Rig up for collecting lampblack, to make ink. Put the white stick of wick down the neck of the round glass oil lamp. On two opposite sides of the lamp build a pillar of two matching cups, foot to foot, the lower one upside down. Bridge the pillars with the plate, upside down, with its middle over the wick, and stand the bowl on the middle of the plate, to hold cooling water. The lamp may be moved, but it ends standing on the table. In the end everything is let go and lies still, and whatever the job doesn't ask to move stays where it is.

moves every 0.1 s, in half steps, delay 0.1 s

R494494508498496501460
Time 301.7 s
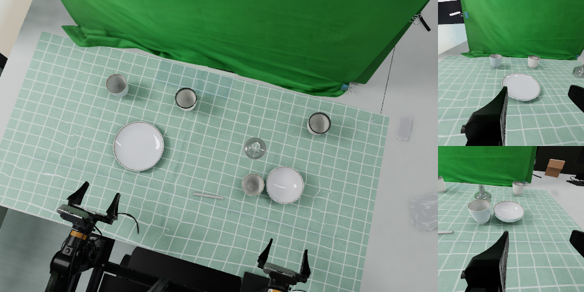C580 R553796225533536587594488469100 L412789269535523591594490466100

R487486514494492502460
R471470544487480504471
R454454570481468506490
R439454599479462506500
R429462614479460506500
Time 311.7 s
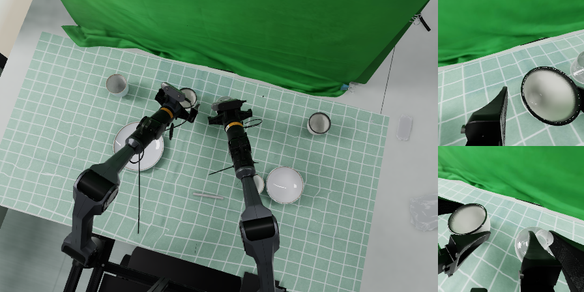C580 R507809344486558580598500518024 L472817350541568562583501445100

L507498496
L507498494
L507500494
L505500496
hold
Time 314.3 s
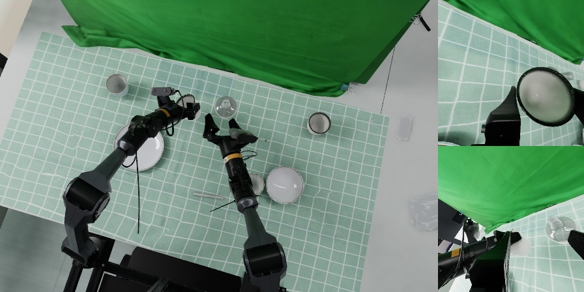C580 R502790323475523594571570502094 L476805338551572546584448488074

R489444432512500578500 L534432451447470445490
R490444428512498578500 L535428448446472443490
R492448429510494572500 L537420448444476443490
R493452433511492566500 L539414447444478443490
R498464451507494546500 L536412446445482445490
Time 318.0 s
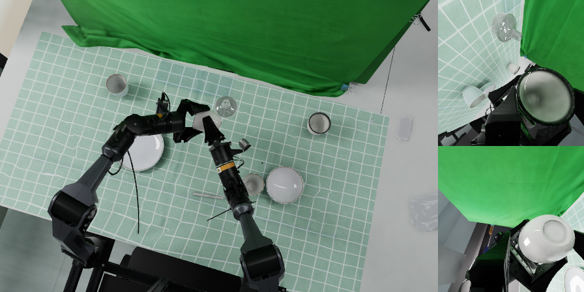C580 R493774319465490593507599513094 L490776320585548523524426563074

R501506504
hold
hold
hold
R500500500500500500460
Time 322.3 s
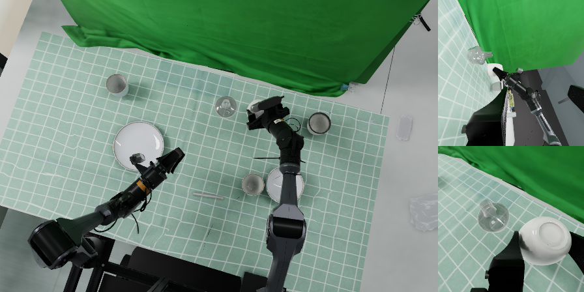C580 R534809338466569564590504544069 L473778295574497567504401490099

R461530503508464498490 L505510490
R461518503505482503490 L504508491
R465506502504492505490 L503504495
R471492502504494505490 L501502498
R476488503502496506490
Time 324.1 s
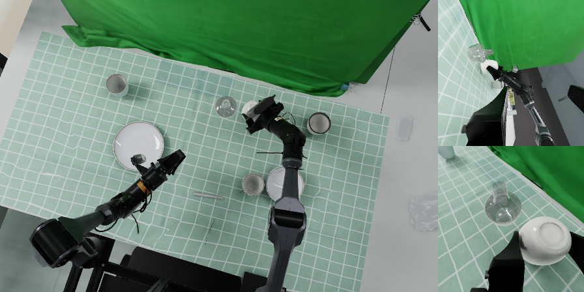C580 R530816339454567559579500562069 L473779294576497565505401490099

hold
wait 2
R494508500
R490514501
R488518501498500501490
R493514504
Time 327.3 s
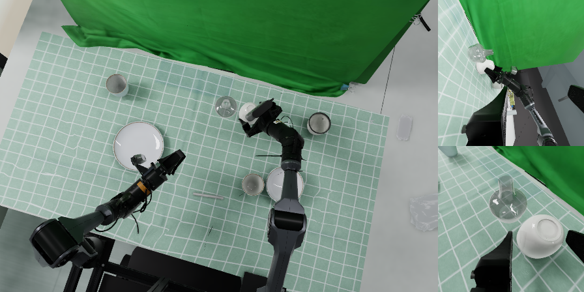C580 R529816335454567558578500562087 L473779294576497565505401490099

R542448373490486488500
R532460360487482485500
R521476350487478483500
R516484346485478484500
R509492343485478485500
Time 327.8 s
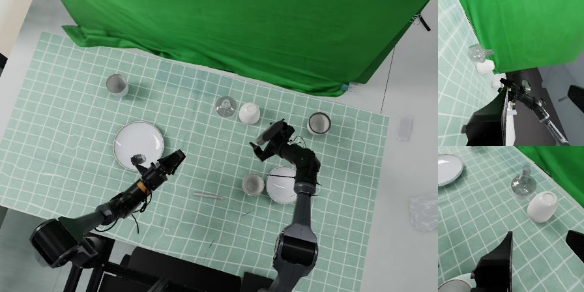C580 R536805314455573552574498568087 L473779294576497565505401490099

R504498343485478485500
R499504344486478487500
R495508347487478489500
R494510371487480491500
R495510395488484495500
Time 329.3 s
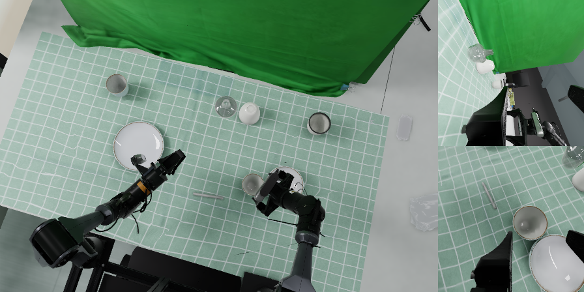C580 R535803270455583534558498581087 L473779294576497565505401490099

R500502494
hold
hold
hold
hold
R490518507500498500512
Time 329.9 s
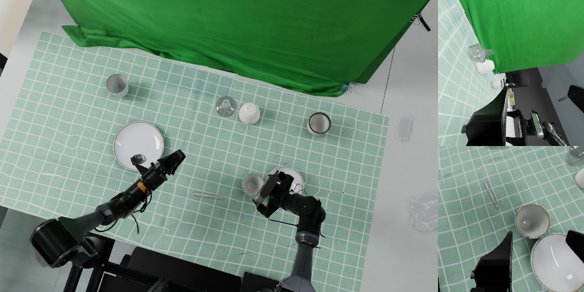C580 R535803269455583533558499582087 L473779294576497565505401490099

R479536514498498501512
R469552522500500500506
R462562528
R469556528
R474546524
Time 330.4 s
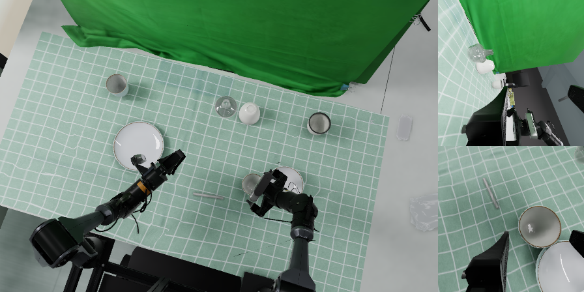C580 R531809270455583531556499583099 L473779294576497565505401490099

R480534518
R484528515
R489520512
R492514509
R494508508
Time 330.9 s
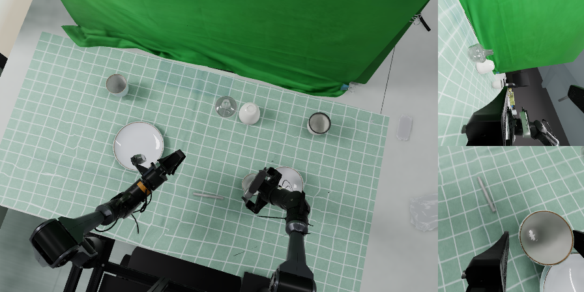C580 R528815273455583532557499582099 L473779294576497565505401490099

R493508506
R493508506
R495506506
R499504502
hold
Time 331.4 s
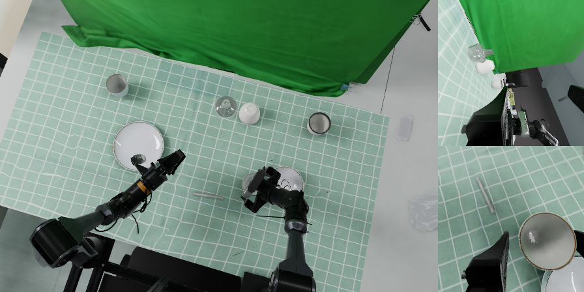C580 R527816274455583533557499582099 L473779294576497565505401490099

hold
hold
hold
R500500500498500501460 L500500500500500500496
R500500500500500500460
R501500502500500500460
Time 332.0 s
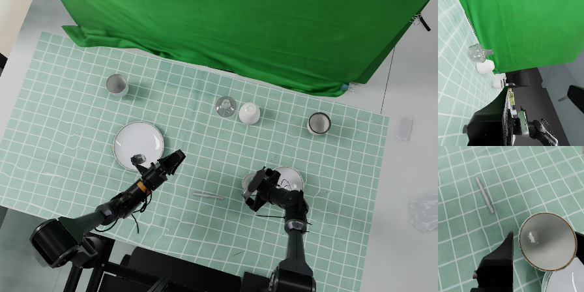C580 R527817274455583533558499582078 L473779294576497565505401490096

R501498502500498500460
R501498502500500500460
R501498502500500500460
R501490502
R501482502
R494458508498508507490
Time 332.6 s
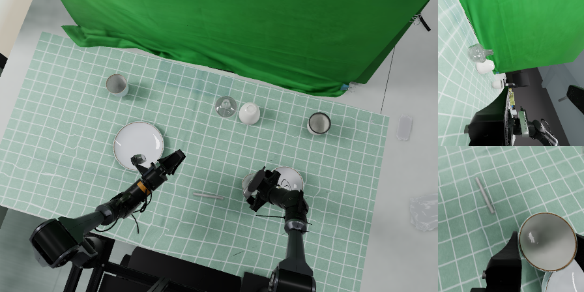C580 R527817274455583532558499582072 L473779294576497565505401490096

R485436513494518516490
R472428525486536529490
R461430532480550539490
R454438536474558547490
R453438539473560551490
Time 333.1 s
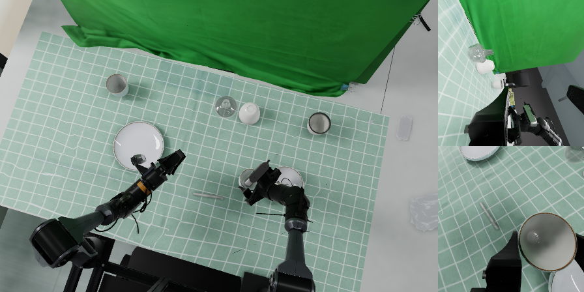C580 R524810277451580533570514570072 L473779294576497565505401490096

R453438541472560554490
R453442541470558554490
R455446540466556556490
R455448540464554556490
R457448538463550559490
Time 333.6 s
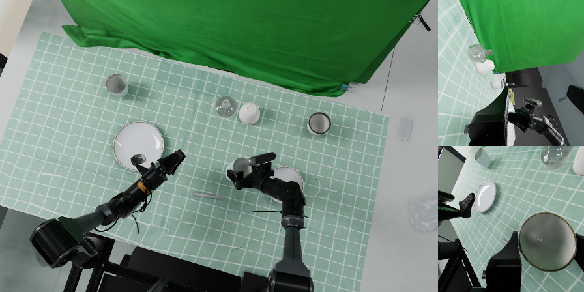C580 R515800285440568541580555525072 L473779294576497565505401490096

R459446537463550559490
R458446535461546559490
R460444534461546559490
R459444533460542562490 L512500497498502501500
R461444532458540562490 L522500496
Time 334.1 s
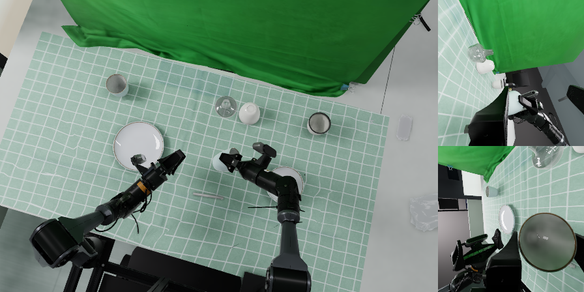C580 R507793292432556547553582479072 L473779294576497565505401490096

R463442531458538562490 L546500493496506499500
R463440530456536563490 L563496494494506500500
R464440527458532562490 L553496497496504499500
R465442525458530562490 L535498500496502499500
R474450518468522549490 L517500501
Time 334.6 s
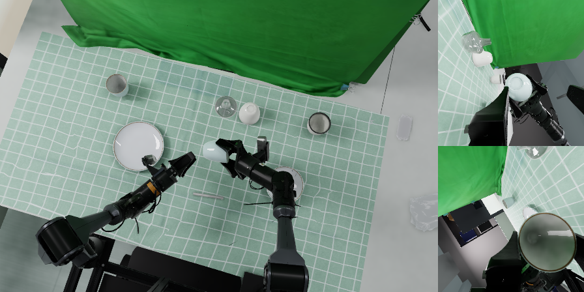C580 R501786298426542552507582443072 L482779292579498562503400492096

R481458512479514535490 L509498502
R488468508491506519490 L507498502
R490474503499500511490 L506496505
R492476502502498506490 L505496503
R494476500504498505490 L505498503
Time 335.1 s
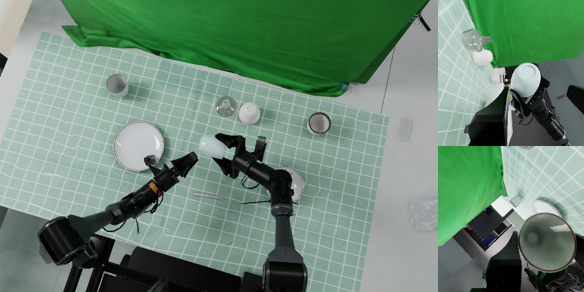C580 R499783300424537554487572432072 L483780292579498562503400493096

R494478500504498505490 L505498503
R494478500506498505490
R496480499
R498484499
R498488499
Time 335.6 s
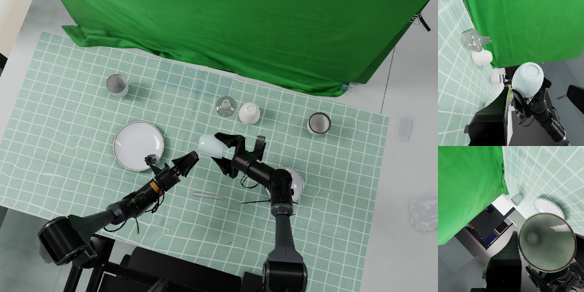C580 R498781301423535553486572432072 L484779292578499562504400493096

R499492498
R500494500
R500496500
hold
hold
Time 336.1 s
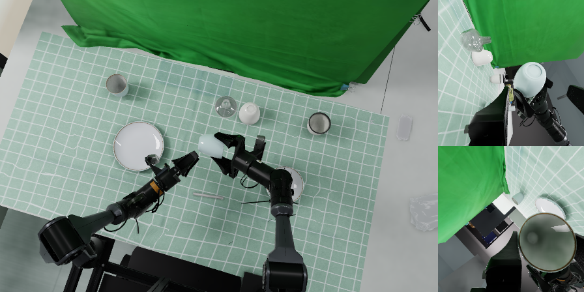C580 R498780301423534554486573433072 L484779292578499562504400493096

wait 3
L514498513
L528498525
L539498534
L545500539
L539500534
L531500528
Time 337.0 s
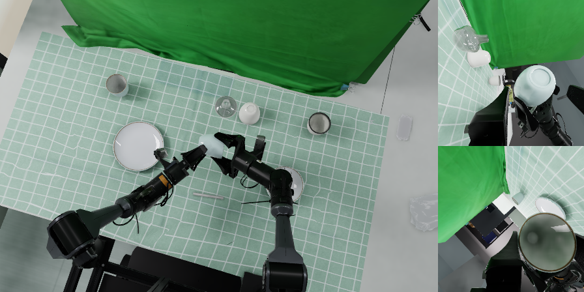C580 R498780301423534554486573433072 L490779297579498562503400493096

L521500521
L516502518
L508500512
L500500508
L497500505
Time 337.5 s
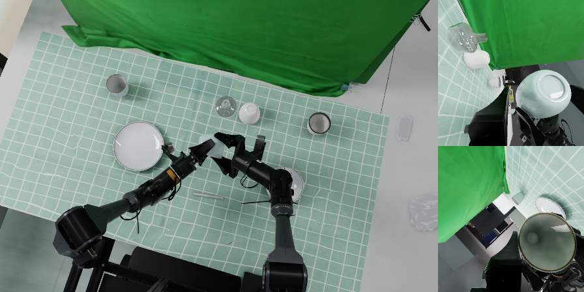C580 R498780301423534554486573434072 L496779301579499562504400494096

L497500503
hold
hold
hold
hold
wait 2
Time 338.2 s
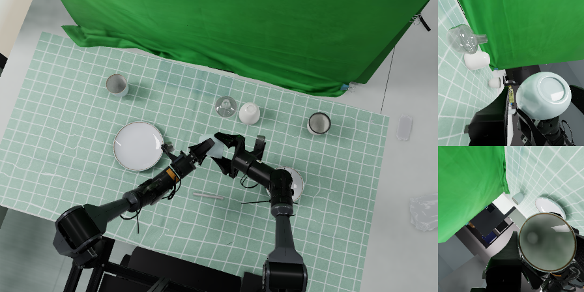C580 R498780301423534554486573434072 L495780302579499562504400493096

L500500500500502500460
L500500500500502500460
L500498500500500500460
L500500500500500500460
L500502500500500500460
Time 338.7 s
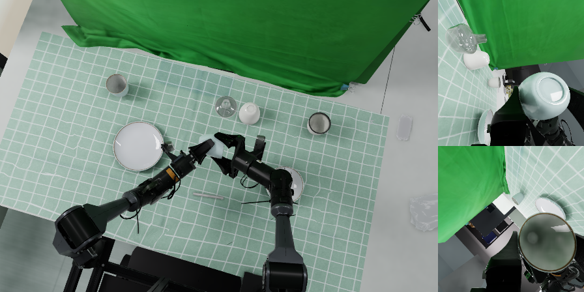C580 R498780301423534554486573433072 L495779302579499561504400493067

L500502500500500500460
hold
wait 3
R500500500500500500529
R500500500500500500529 L498500501
R500500500500500500523
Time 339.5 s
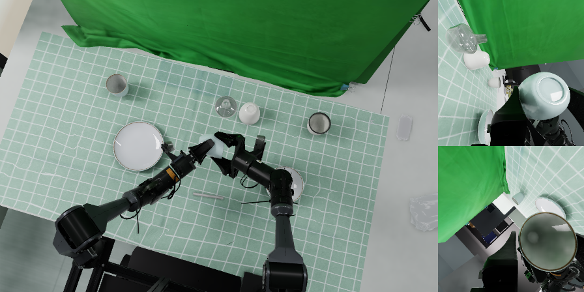C580 R498780301423534554486574434086 L495780302579499561504400493067

R500508500 L498492501
R508506498 L498490501
R515502494 L498490501
R539492478 L495488506508496506490
R562484463 L493486512513494515490
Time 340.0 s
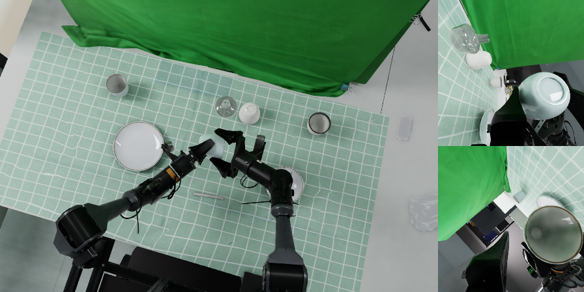C580 R498778300422532554485574435099 L495781302579500561505400494067

R556490428503486480500 L490482524525490536490
R537500398511474466500 L489480534534486553490
R501516389519458451500 L487476535537488564490
R477530392524450445500 L488472531538494568490
R470538403525448443500 L488476524535502571490
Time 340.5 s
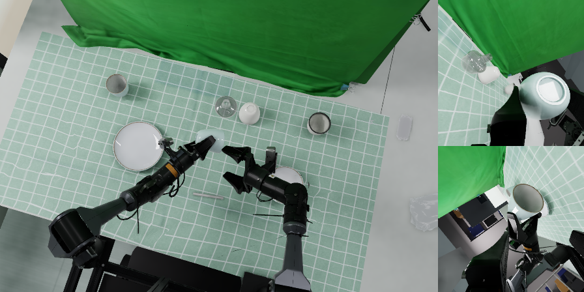C580 R505773285421541546509581442099 L493779306574513566536409477067

R467542408527446442500 L492480521533506572490
R471546415529444444500 L495494526529514571490
R478548423529444444500 L497504534525518572490
R485552434528442446500 L499518546521524571490
R490552443528442446500 L502532556518530570490
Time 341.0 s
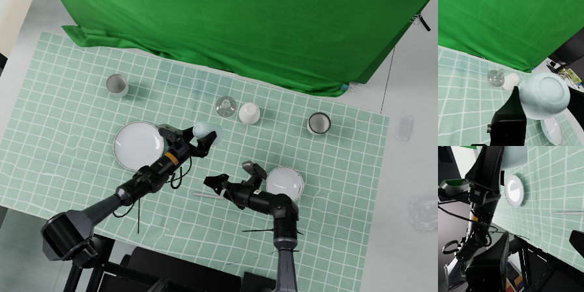C580 R498778268427562527557578474099 L491778312567535565571444457067

R494556456527440449500 L501550566513532565490
R499542475519460465500 L501540548508526541490
R501542483519458465500 L499546554508530541490
R497548490520450461500 L493558575507538540490
R496556495523440456500 L486574596508546541490
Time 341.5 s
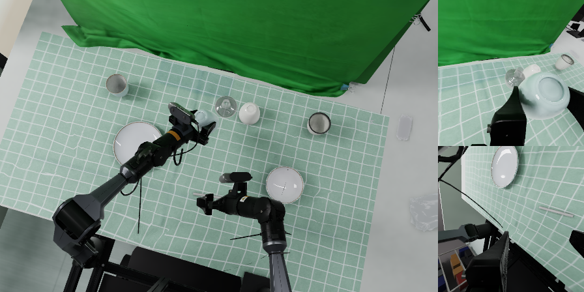C580 R495785259439578513579560511099 L490788325562556555575477438067

R495564504522434454500 L473586601509552537490
R495568510520432455500 L470590596511558530490
R489574518518430455500 L476580576512556521490
R484578523519430457500 L483568557514552513490
R479580529517430458500 L505550526509534504490
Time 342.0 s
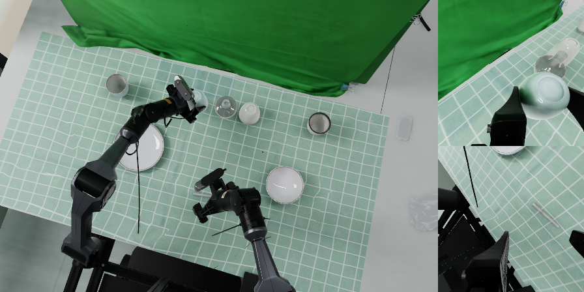C580 R491796259460592501575533557099 L482808346563568537553498415067

R476580532517428460500 L526536503504522499490
R473580535517428460500 L533518491501512496490
R468580534518426461500 L532504489499508496490
R468576532517430464500 L524494489499506496490
R468572532517434466500 L519488493500504494490
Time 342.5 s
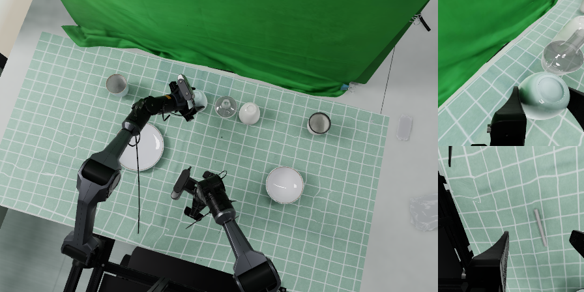C580 R484811263485599495541510590099 L483817349565569532543501410067

R476556526514452475500 L515488494
R485540521511468482500 L515488494
R496524516507484490500 L513490494
R500516515505492494500 L511492495
R503512512503496497500 L510492493
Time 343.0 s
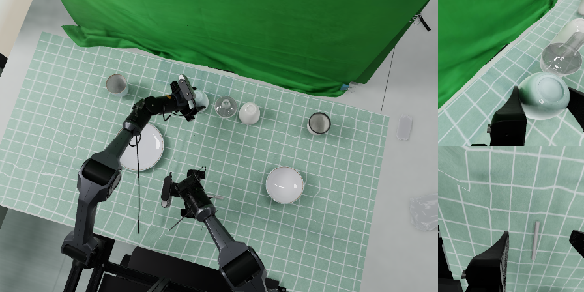C580 R479818265499600498516502599099 L484816349566568532543501410067

R503512512 L508494493
R505512509 L507496494
R505512509 L503496497
R504510507
R502508506
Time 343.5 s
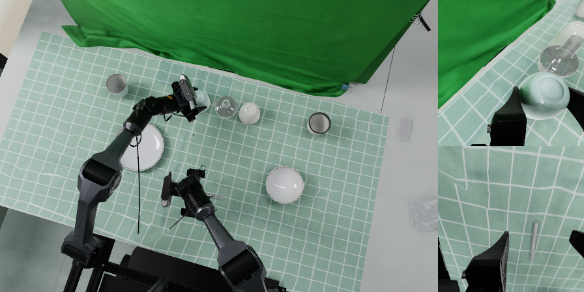C580 R479819266500600499514501599099 L485816348567567532542500409067

R501504504
hold
hold
hold
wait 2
R500516500500500500460 L504504499
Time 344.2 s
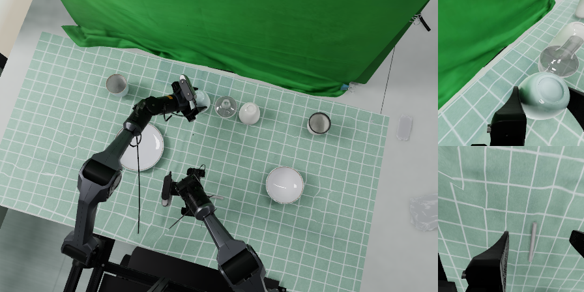C580 R479820267500600500514500599099 L485816348567567532542500409067

R500530500502500499460 L507510496498500501490
R499538498500500500460 L511514495
R501536496499502498472 L510516493
R503524495499502498485 L507516496
R503518497499502498495 L503520497
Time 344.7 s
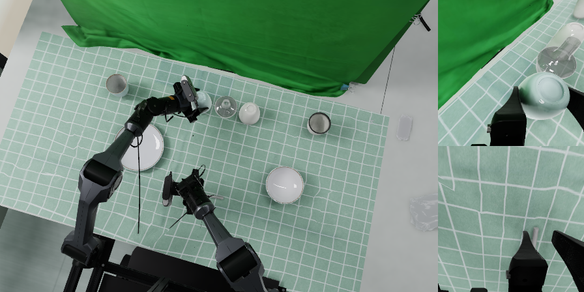C580 R479824267500600501513499599041 L487816347568567531541501409067

R503518495 L502520499
R503522495 L502522499
R503522495 L502524499
R501516496 L502524499498498499490
R503510495 L500526500
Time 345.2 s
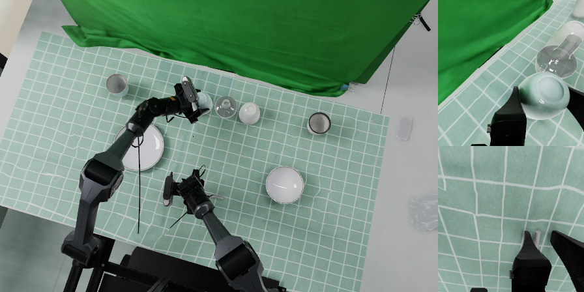C580 R479828268500600501514499599037 L487817347568567530541499409067

R502506493 L498524501
R502504493 L496524501
R502504493 L496522501
R502504493 L494522502
R501502496 L494520500
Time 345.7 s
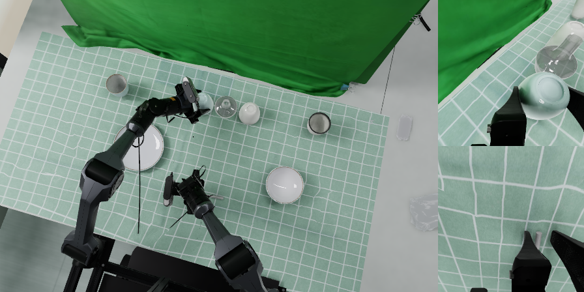C580 R480829267501600501514499599037 L488818347569566530541499409067

L494520502
L496518501
L498512501
L499504498
hold
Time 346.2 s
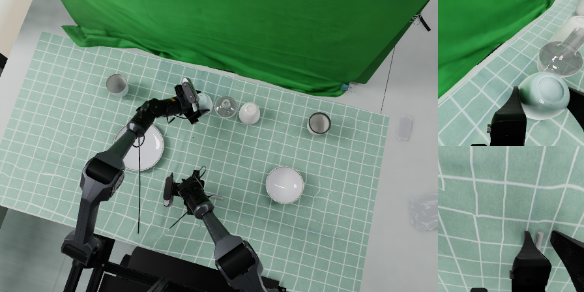C580 R480829267501600501514499599037 L488820347568567530542498409067

hold
R500500500500500500464 L499502498500502500520
R500500500500500500464 L499500498498502501520
R500500500500500500480 L499500498498502501515
R501500502500500500493 L499500498
